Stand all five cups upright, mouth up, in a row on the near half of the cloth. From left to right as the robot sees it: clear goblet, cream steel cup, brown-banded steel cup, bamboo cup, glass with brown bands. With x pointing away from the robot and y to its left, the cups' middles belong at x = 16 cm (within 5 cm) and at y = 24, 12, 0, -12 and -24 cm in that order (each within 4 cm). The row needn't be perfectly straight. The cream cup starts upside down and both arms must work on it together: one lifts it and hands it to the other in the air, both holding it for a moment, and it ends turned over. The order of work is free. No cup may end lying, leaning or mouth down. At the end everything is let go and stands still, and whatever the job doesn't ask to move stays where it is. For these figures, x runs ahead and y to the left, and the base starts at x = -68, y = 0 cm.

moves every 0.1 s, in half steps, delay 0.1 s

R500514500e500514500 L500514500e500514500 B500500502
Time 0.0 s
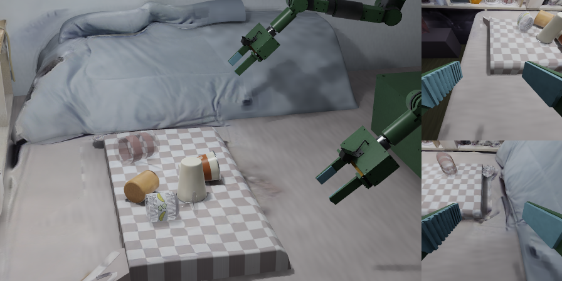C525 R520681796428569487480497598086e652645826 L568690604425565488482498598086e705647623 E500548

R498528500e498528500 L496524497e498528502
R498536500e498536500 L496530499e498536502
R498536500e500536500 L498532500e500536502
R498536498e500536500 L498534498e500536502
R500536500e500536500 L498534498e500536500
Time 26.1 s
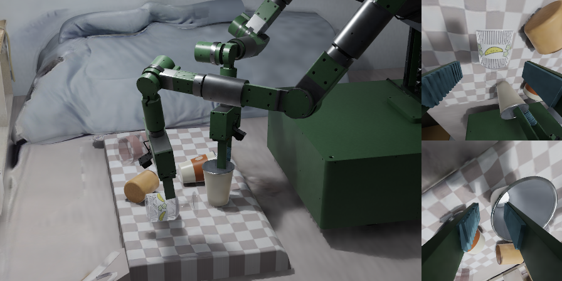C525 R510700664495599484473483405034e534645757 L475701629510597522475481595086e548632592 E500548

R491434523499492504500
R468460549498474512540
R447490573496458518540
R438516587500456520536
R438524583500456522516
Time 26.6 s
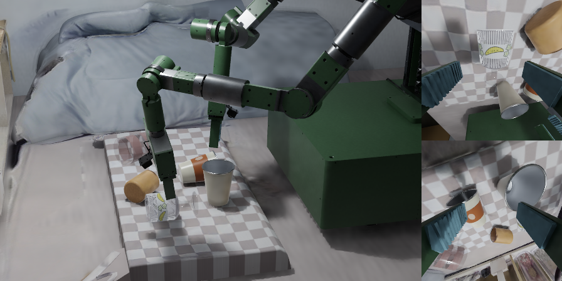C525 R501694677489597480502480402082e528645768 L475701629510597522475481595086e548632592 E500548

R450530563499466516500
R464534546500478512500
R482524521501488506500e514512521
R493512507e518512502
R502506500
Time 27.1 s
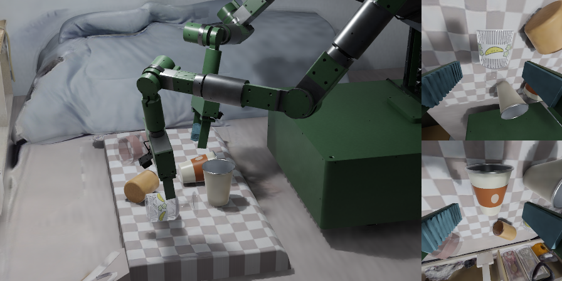C525 R493700687484596477523481404086e526645782 L475701629510597522475481595086e548632592 E500548

hold
hold
hold
R500506498
R500514498
R499540494
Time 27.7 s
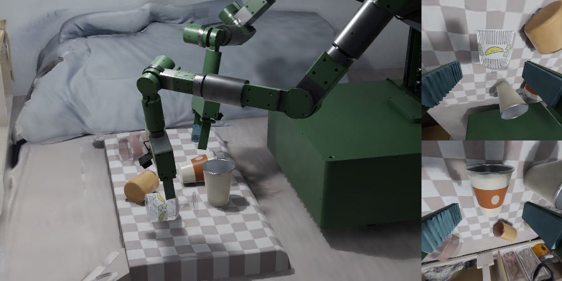C525 R493702687484596477522481404086e529647781 L475701629510597522475481595086e548632592 E500548

R500562490
R502568490
R502566488e534520482
R502550490e534518482
R505538493
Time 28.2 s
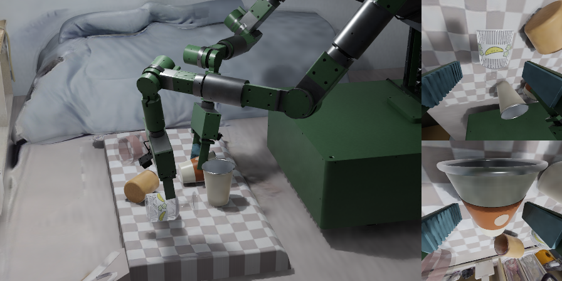C525 R494717685484596478522482404086e533649779 L475701629510597522475481595086e548632592 E500548

R501522494
R500510498
R500504500500500500460
R500502500500500500460e513506495
R500500498500500500460e513506495
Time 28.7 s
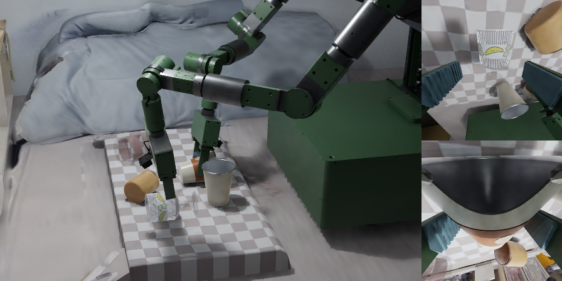C525 R493719684484596477522481404071e535651778 L475701629510597522475481595086e548632592 E500548

R502502498500500500460
R502502500500500500460
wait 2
R500496500
R500490500
R502472500495504497490
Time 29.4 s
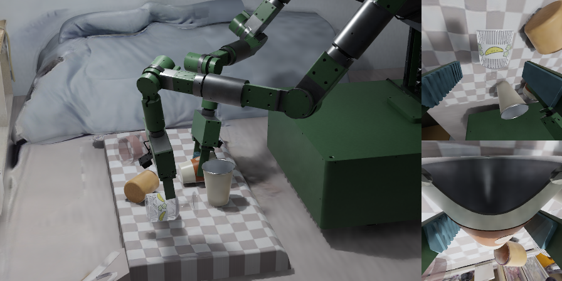C525 R494718683484596477522480404071e537652779 L475701629510597522475481595086e548632592 E500548

R504454499491510494490
R506452499479524484490
R509458498467538473490
R510472502466544467490
R510480502466542465490
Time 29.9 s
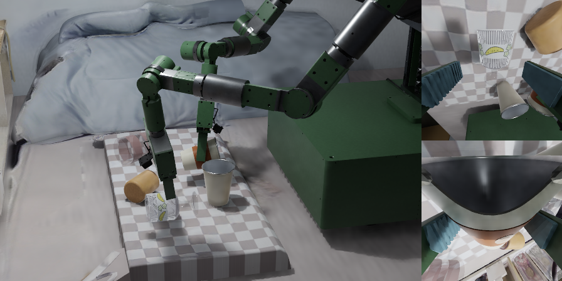C525 R496707682495590457488457411071e543654783 L475701629510597522475481595086e548632592 E500548

R510484500465542462490
R510488500466542458490
R510492500468538455490
R510492500471536453490
R508492500471536451490
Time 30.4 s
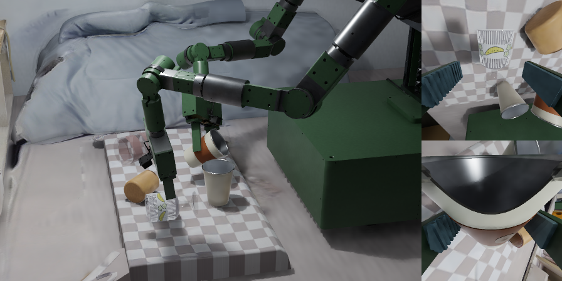C525 R498704682506575434444448435071e553658786 L475701629510597522475481595086e548632592 E500548

R510496500471534449490
R510500500472530445490
R511500498473528443490
R509502498475524442490
R511506498477522442490
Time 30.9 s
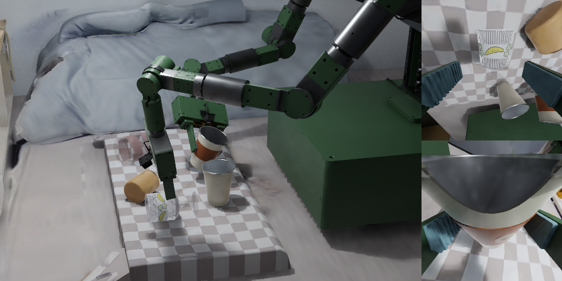C525 R500704682518547414407479469071e559659783 L475701629510597522475481595086e548632592 E500548

R509510498481518451490
R506516499484512460490
R504514501490506478490
R500508500497502493490
R500504498
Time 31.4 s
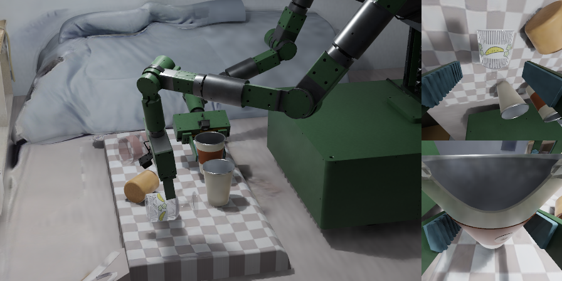C525 R501707682521535409403499477071e559659780 L475701629510597522475481595086e548632592 E500548

hold
hold
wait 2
R500510502
R500520502
R500530500
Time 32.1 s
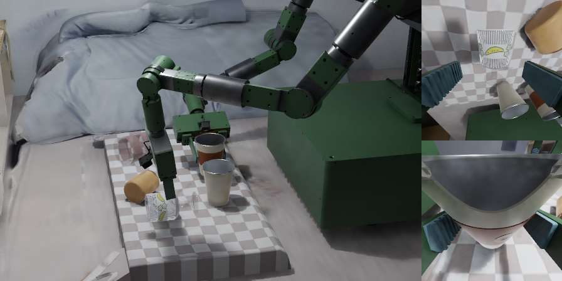C525 R502710682522535409403500477071e559659779 L475701629510597522475481595086e548632592 E500548

R500534500
R498522500
R498510500
R498504500
hold
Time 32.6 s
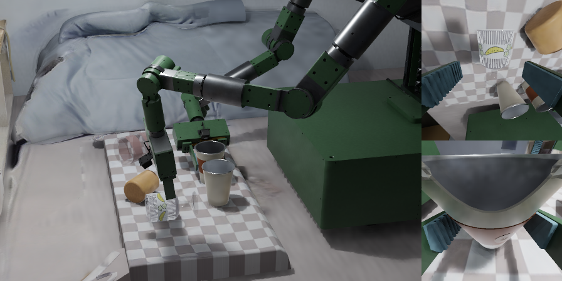C525 R501714682522534409403500477071e557659778 L475701629510597522475481595086e548632592 E500548

hold
hold
R502500500500500500516
R500500500500500500516
R500502500500500500511
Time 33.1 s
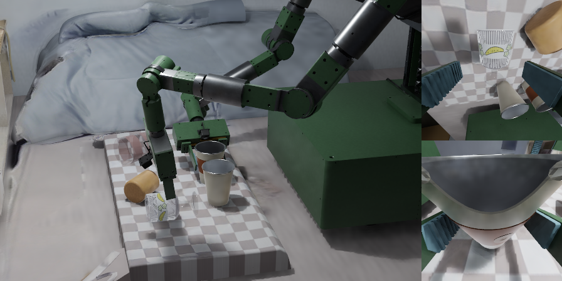C525 R501713682522534409403499477086e557659778 L475701629510597522475481595086e548632592 E500548

hold
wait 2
R499498504
R498496508
R496488522
R491480535
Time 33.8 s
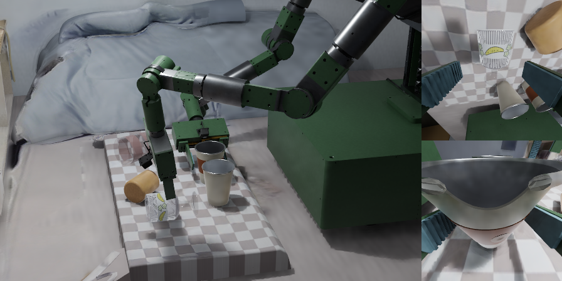C525 R500712684521534409403499477086e557659780 L475701629510597522475481595086e548632592 E500548

R488474551
R486468560
R481450551504502501500
R478432538506504499500
R462430509517514497500
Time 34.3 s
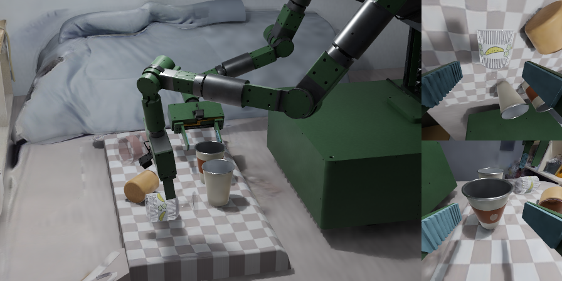C525 R494698696518538409402502481086e557659787 L475701629510597522475481595086e548632592 E500548

R447432481527522497500
R434448462531528498500
R430466451531530498500
R432482443531532500500
R430490441529536500500
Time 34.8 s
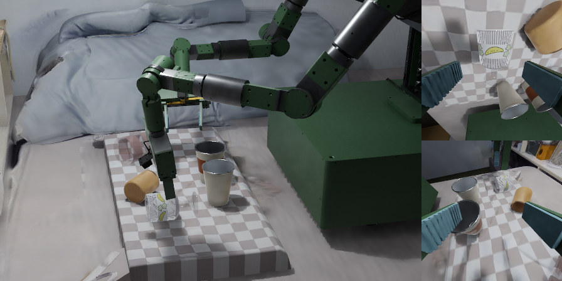C525 R479689687499560420401507507086e553657783 L475701629510597522475481595086e548632592 E500548

R431504437524536501500
R431514435522536504500
R439534437520534504500
R443548438515532505500
R462548456509520504500
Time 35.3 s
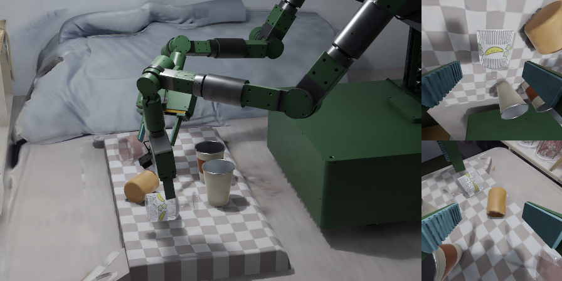C525 R461696670472574439409500542086e548654767 L475701629510597522475481595086e548632592 E500548

R481542472504508503500
R493528486
R497514495
R500506498
hold
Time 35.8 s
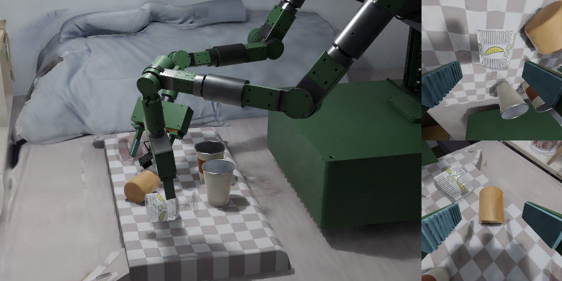C525 R459702668470574440410499544086e547653762 L475701629510597522475481595086e548632592 E500548

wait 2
R498506498
R497512495
R495538487500502500500
R490558480
R491562476
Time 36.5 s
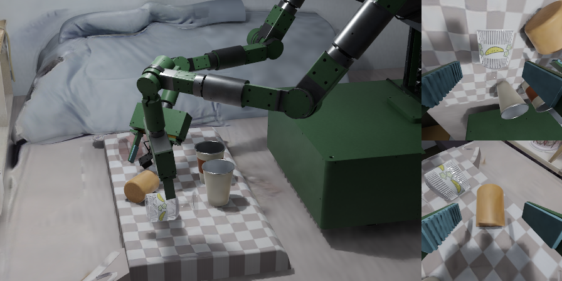C525 R458710665469575441411499545086e546652760 L475701629510597522475481595086e548632592 E500548

R489558475
R490544480
R493532486
R496518491
R499510496
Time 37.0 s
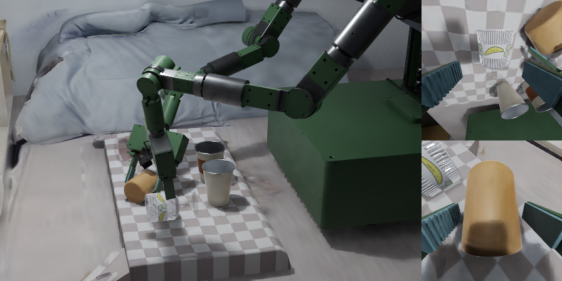C525 R456720661469575441411499545086e543649755 L475701629510597522475481595086e548632592 E500548

R498504498500500500460
R498502498500500500460
R500500500500500500460
R500500500500500500460
R500500500500500500460
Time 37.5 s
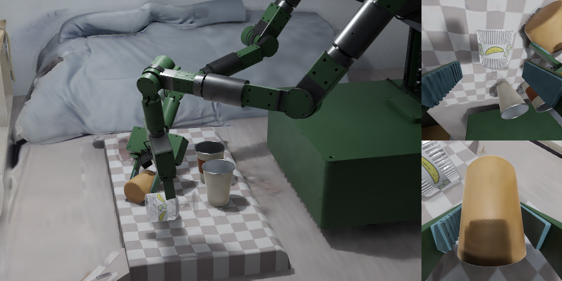C525 R455720661469574441411499545063e542649754 L475701629510597522475481595086e548632592 E500548

R500500500500500500460
hold
R502496500
R502490502
R503470505
R506452509500502498490
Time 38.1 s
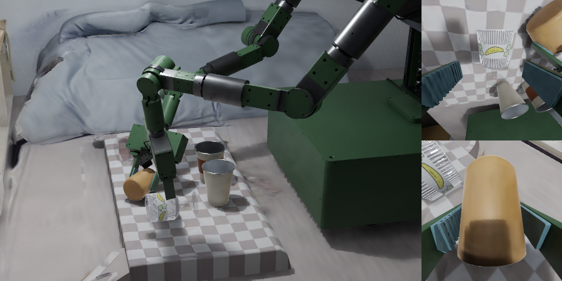C525 R456715661469574440411499545063e544650756 L475701629510597522475481595086e548632592 E500548

R516436524495510485490
R525430536491518472490
R530444543489526463490
R534458546489530455490
R534470546489530453490
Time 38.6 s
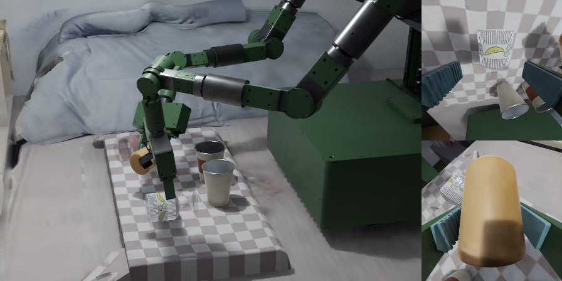C525 R463701669479577439424527560063e547652758 L475701629510597522475481595086e548632592 E500548

R532474543489532453490
R532480543491532451490
R532482543494532450490
R532486541496534450490
R532490541496534450490
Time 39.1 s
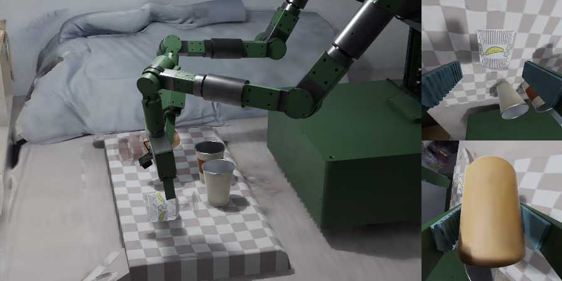C525 R472696682498578438471559575063e549653759 L475701629510597522475481595086e548632592 E500548

R532492541498532449490
R530494543500532449490
R531496541502532449490
R531500541504532448490
R531502541506532448490
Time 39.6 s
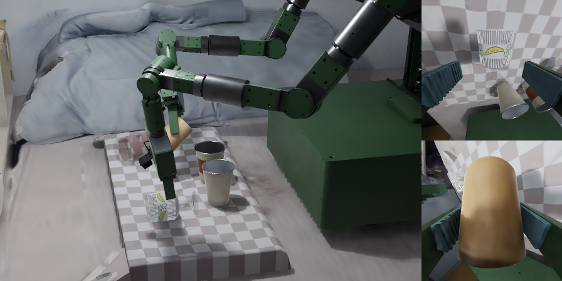C525 R480695692515576437521560577063e549652759 L475701629510597522475481595086e548632592 E500548

R531504541506532450490
R531508541508532451490
R532510541510532449490
R532516543513530447490
R532520543512528449490
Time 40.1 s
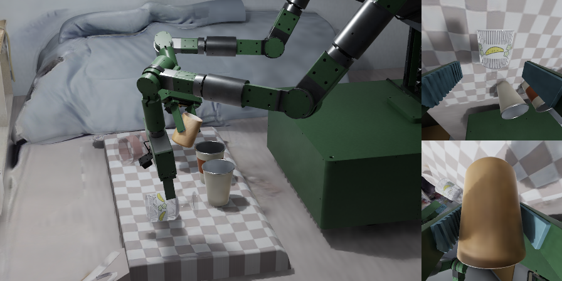C525 R489698703531571436566532568063e549652759 L475701629510597522475481595086e548632592 E500548

R530530543514526452490
R531540541513526454490
R523544529510516469490
R513544519505508487490
R506528509501504494490
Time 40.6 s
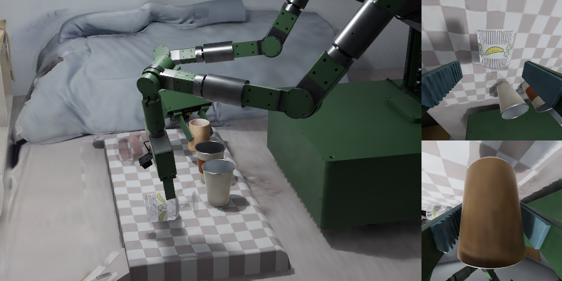C525 R496708712542565436583501555063e547652762 L475701629510597522475481595086e548632592 E500548

R501514504
R500506502
hold
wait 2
R500510500
R498520500
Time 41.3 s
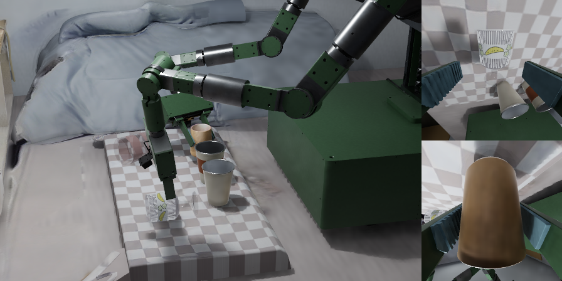C525 R496711712542564436583500555063e547652763 L475701629510597522475481595086e548632592 E500548

R498528502
R498534502
R498524502
R498510502
hold
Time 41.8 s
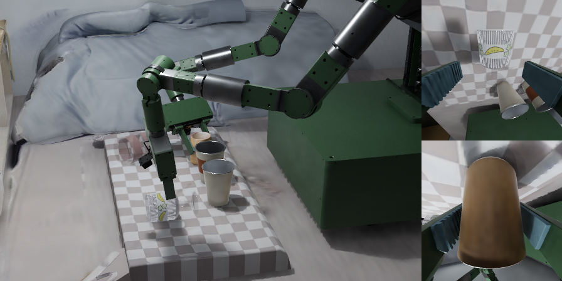C525 R496716712542564436583500555063e546652764 L475701629510597522475481595086e548632592 E500548

hold
hold
hold
R500502500500500500524
R500502500500500500524
R500500500500500500518
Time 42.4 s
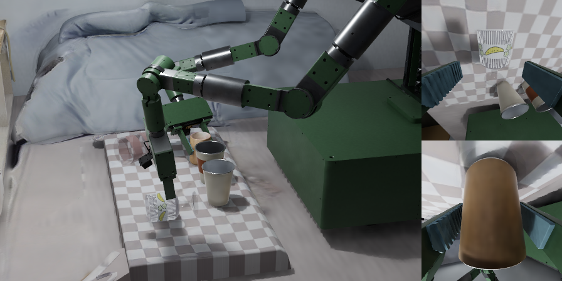C525 R495716712542564436583500555086e546652764 L475701629510597522475481595086e548632592 E500548

hold
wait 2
R500498502 L499506504
R497494505 L499512506
R489480514 L498536512
R483468525 L496558518
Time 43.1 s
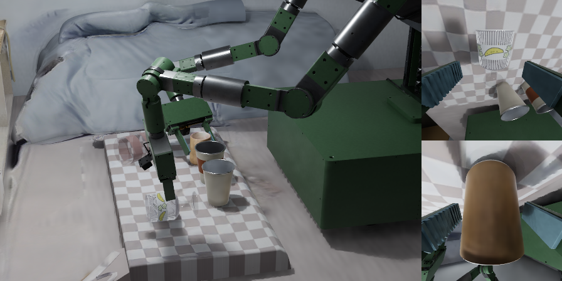C525 R494714715542564436583500555086e544652766 L474706631509597522475481595086e548632594 E500548

R476456536 L498564520
R473446542 L500562518
R466450538503490515500 L502548513
R459458531504480529500 L500536508
R460474514506470542500 L499520504
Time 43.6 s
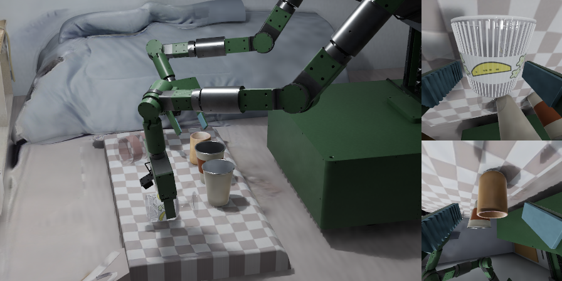C525 R486702723539569440579508561086e541651768 L474719634510597522475481595086e547631598 E500548

R463488503507462548500 L500510502
R464496499511458547500 L500504500500502502460
R462496496513456547500 L500502500500502502460
R462496494513454546500 L500500500500500500460
R464498495514454542500 L500502500500500498460
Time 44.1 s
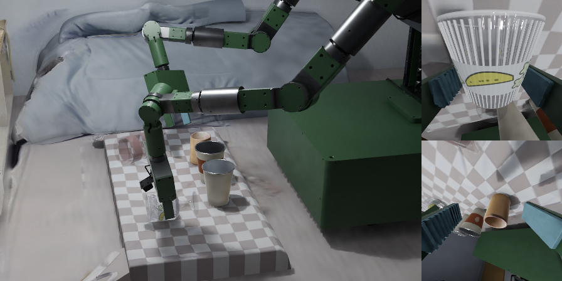C525 R477700723525588460540529587086e538650769 L474719635509597522476480595068e546631599 E500548

R462498496517452538500 L500500500500500500460
R462498494519450537500 L500500500500500500460
R460498494522448535500
R460500494522448531500
R458498494525448528500
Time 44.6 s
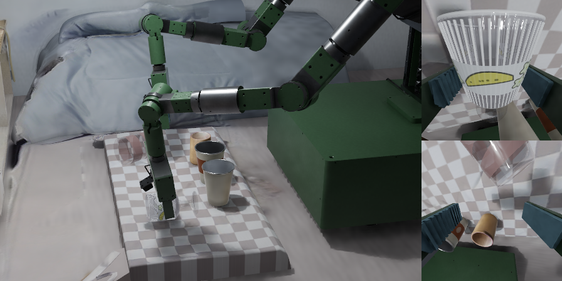C525 R465700721505599487481514597086e533647769 L474720635509597523477480595068e546631600 E500548

R459498492527448526500
R455496491528448524500
R453496491529448520500
R453496491525458515500
R455496491522466513500
